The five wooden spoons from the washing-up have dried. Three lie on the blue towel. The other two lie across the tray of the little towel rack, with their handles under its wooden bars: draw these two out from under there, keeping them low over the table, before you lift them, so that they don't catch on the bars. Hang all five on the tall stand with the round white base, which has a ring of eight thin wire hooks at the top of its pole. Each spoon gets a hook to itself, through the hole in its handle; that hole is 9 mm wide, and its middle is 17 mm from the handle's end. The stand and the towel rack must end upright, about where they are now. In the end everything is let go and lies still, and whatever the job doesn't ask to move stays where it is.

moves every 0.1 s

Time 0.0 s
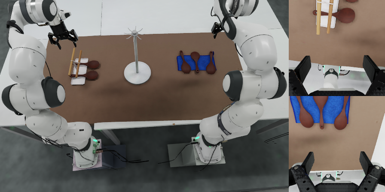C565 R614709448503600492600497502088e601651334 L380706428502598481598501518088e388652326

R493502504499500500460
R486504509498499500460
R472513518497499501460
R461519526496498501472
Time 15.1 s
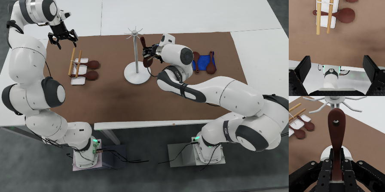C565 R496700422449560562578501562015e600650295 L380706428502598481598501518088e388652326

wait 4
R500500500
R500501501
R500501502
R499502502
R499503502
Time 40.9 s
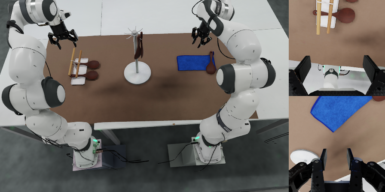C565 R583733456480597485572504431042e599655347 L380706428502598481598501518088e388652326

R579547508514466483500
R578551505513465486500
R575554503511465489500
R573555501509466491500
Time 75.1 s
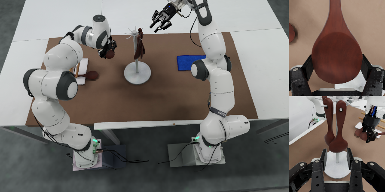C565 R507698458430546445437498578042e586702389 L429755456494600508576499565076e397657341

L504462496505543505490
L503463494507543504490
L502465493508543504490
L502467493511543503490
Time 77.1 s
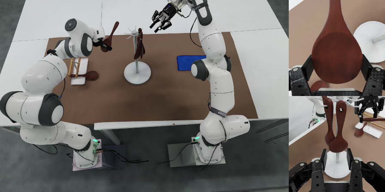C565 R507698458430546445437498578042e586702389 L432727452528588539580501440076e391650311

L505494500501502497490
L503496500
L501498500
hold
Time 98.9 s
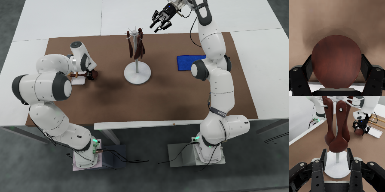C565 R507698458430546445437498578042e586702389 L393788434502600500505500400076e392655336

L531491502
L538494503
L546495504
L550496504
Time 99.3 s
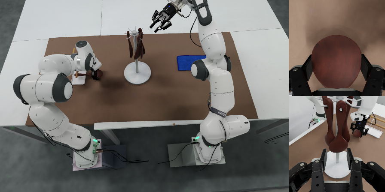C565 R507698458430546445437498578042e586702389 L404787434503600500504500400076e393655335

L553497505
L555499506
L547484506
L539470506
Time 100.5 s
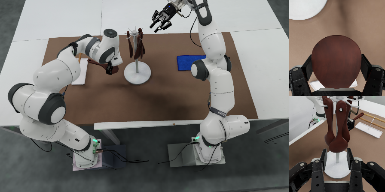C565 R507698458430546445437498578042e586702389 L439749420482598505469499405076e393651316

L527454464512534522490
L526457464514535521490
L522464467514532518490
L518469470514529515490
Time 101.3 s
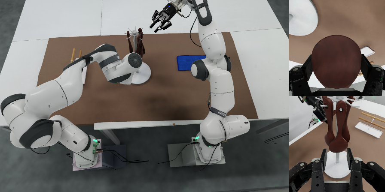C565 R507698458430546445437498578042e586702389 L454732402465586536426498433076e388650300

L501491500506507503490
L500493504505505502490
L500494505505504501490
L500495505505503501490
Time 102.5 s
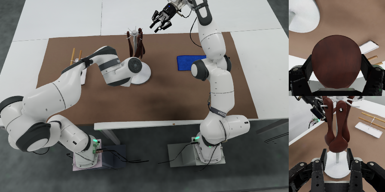C565 R507698458430546445437498578042e586702389 L454730402465584542422500437076e386651298

hold
hold
hold
L504497496502504501490
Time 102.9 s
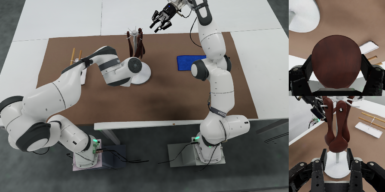C565 R507698458430546445437498578042e586702389 L454730402465584543422500437076e386651297

L508494492504508503490
L515489485508515505490
L520484478512521507490
L527480473517528509490
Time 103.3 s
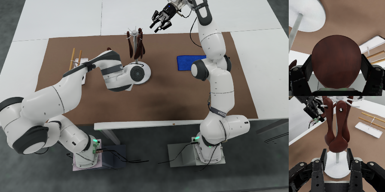C565 R507698458430546445437498578042e586702389 L460728400469578554414502448076e384651295

L531477471520533510490
L533479480523536509490
L532482490523536508490
L525488506522533507490
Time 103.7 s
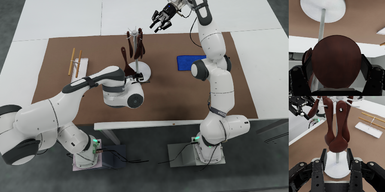C565 R507698458430546445437498578042e586702389 L473721395488560579402503483076e378653288

L519493518519529505490
L512498528514519504490
L506500535509511502490
L503500536505504501490
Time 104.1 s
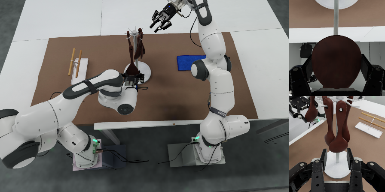C565 R507698458430546445437498578042e586702389 L478720401505547588400500506076e378654285

L505500534
L506502528
L508502525
L508500520
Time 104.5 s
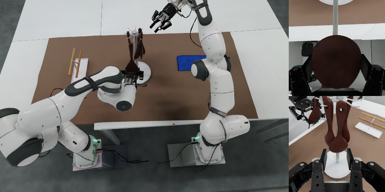C565 R507698458430546445437498578042e586702389 L477721406506545589400500507076e380653286

L508499517
L507499514
L506498513
L505498512
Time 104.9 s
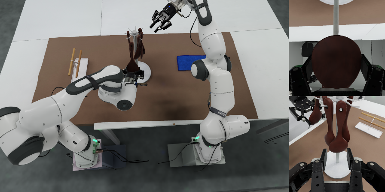C565 R507698458430546445437498578042e586702389 L478721407506545589400500507076e381653288

L505498512
L505499511
L505501508
L504502504
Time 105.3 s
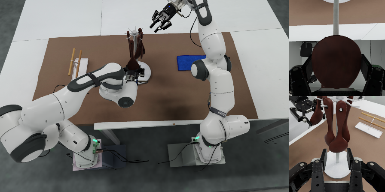C565 R507698458430546445437498578042e586702389 L478721410505546589400500506076e383652289

L502501500
L501499498
L499498497
L498497498
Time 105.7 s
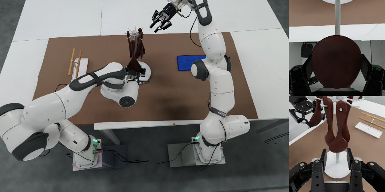C565 R507698458430546445437498578042e586702389 L480721410505546589400500506076e384652290

L496497498
L496497499
L496497499
L496497499
L496497499
L496498498
L497498498
L497499498
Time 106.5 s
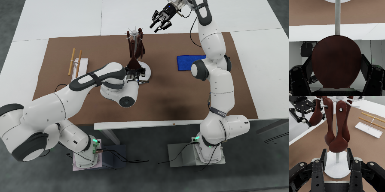C565 R507698458430546445437498578042e586702389 L480720410505546589400500506076e384652290

L497501498
L497502499
L498502499
L499501499
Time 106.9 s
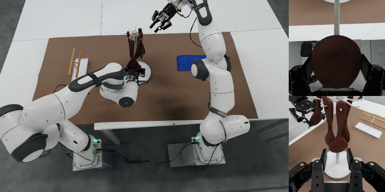C565 R507698458430546445437498578042e586702389 L479721410505546589400500506076e383652290

L500502504
L501503508
L502503510
L503504511
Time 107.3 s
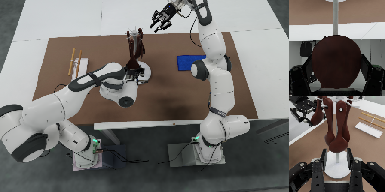C565 R507698458430546445437498578042e586702389 L478720411504545589400499505076e384652289

L505505509
L506505507
L507506506
L508506506
L508506506
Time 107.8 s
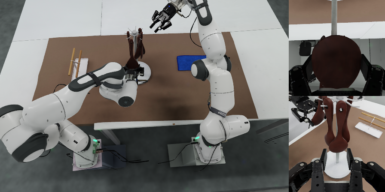C565 R507698458430546445437498578042e586702389 L477720411504544590400499505076e384652290

L508506506
L508506505
L508505505
L507503504
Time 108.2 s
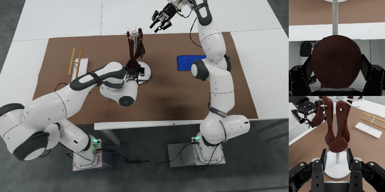C565 R507698458430546445437498578042e586702389 L478722412504545589400499505076e385652291

L505501504
L502499502
hold
L499498499
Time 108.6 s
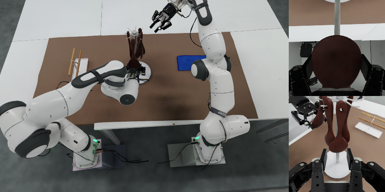C565 R507698458430546445437498578042e586702389 L480722413505546589400500506076e386652293

L498498498
L498499498
L498499498
L498499498
L498499498
L498499498
L498499498
L498499499
L499500500
L499500500
L499501501
L499502502
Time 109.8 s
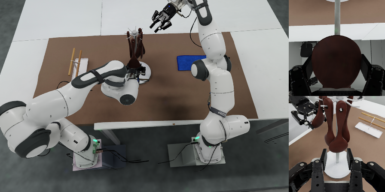C565 R507698458430546445437498578042e586702389 L480722413505546589400499506076e386652293

L499503502
L499504503
L499505503
L499505503
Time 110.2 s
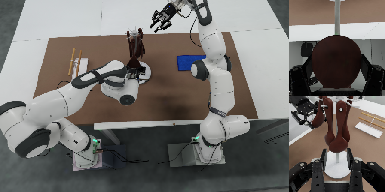C565 R507698458430546445437498578042e586702389 L480722413505545589400499506076e386652293

L499505503
L499505503
L499505503
L500505502
L500504502
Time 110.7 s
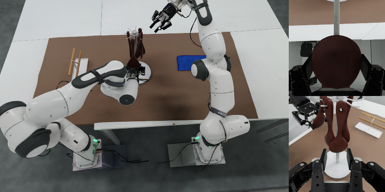C565 R507698458430546445437498578042e586702389 L479722414505545589400500506076e386652293

L501503501
L501502501
L501502501
hold
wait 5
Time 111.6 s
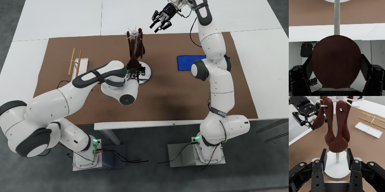C565 R507698458430546445437498578042e586702389 L479723414505546589400500506076e386651293

L501500502
L500500504
L500501505
L500501506
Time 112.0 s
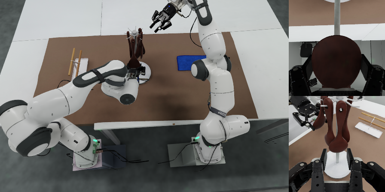C565 R507698458430546445437498578042e586702389 L480724415505546589400500506076e387651294

L501501506
L501501506
L501501506
L501501506
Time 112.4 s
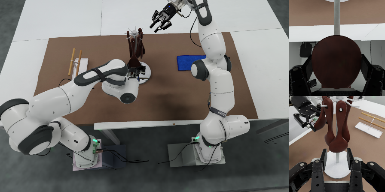C565 R507698458430546445437498578042e586702389 L480724416505546589400500505076e388651295

L501501507
L501501507
L501500505
L501500503
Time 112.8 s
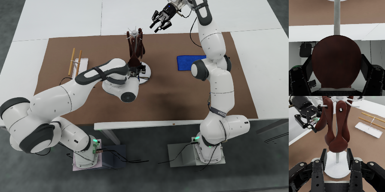C565 R507698458430546445437498578042e586702389 L480724418504546589400500505076e389651296

hold
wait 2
L500500502
L501501503
L501501503
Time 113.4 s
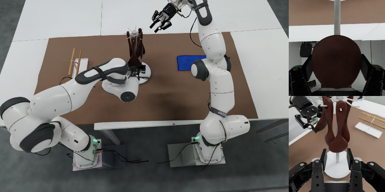C565 R507698458430546445437498578042e586702389 L480724418505546589400500506076e389651297

L501501503
L501501502
L501501502
hold
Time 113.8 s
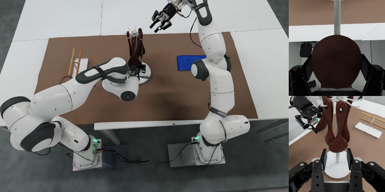C565 R507698458430546445437498578042e586702389 L480725419505545589400500506076e389651297

hold
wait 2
L500501499500500500514
L500500498500500500513
L499499494500500500512
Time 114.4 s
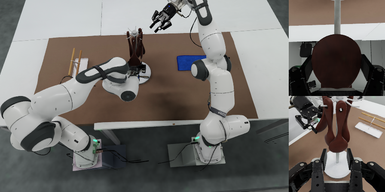C565 R507698458430546445437498578042e586702389 L480725419505546589400500505083e389651297

L499498490500500500510
L497493480
L496490470
L494484458495500501500
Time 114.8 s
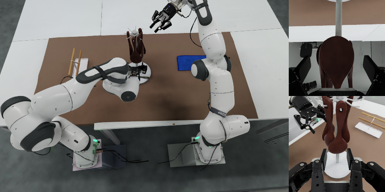C565 R507698458430546445437498578042e586702389 L481725417506547588400501506088e388651297

L490478450491500502500
L486472450489500504500
L482470453488500504500
L481476461488500504500
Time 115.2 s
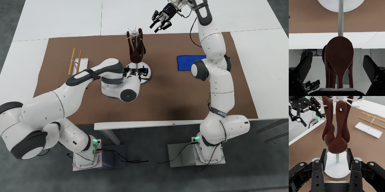C565 R507698458430546445437498578042e586702389 L482719407505557582400501505088e383652292

L483484467488500504500
L486490475490501503500
L489494479492501503500
L492495483495501503500
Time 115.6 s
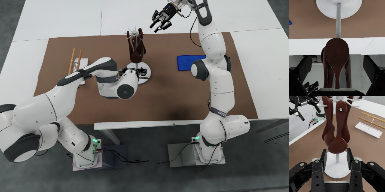C565 R507698458430546445437498578042e586702389 L480717403505564577400501505088e378653290

L492496484496501503500
L493496485497501503500
L493495486498501503500
L493495486498501502500
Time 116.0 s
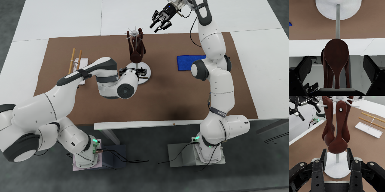C565 R507698458430546445437498578042e586702389 L480717402504565576400500505088e377653290

L493495486498501502500
L494495488
L494495491
L495498495
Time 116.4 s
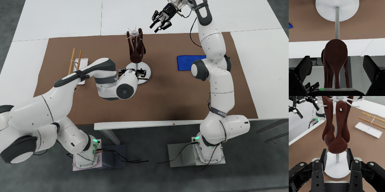C565 R507698458430546445437498578042e586702389 L479715400504566575400499506088e375654289

L496501498
L498504499
L499504500
L501503500
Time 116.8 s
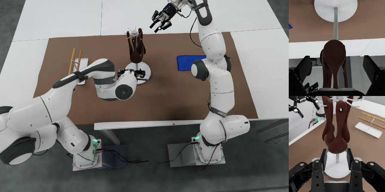C565 R507698458430546445437498578042e586702389 L478716399503566575400499506088e374654288

L502501501
L502500501
L502500501
L502500501
L502500501
L502500501
L502500501
L502500501
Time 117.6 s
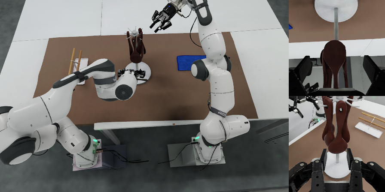C565 R507698458430546445437498578042e586702389 L478716399504566575400499506088e374654288

hold
hold
hold
hold
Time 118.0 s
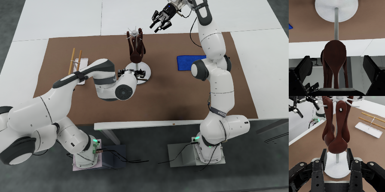C565 R507698458430546445437498578042e586702389 L478716399504566575400499506088e374654288

hold
hold
hold
hold
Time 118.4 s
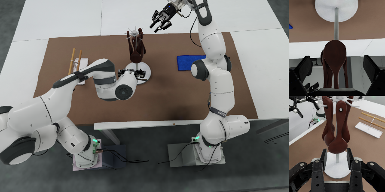C565 R507698458430546445437498578042e586702389 L478716399504566575400499506088e374654288

hold
hold
hold
hold
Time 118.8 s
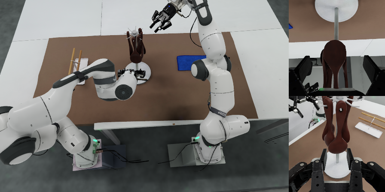C565 R507698458430546445437498578042e586702389 L478716399504566575400499506088e374654288

done
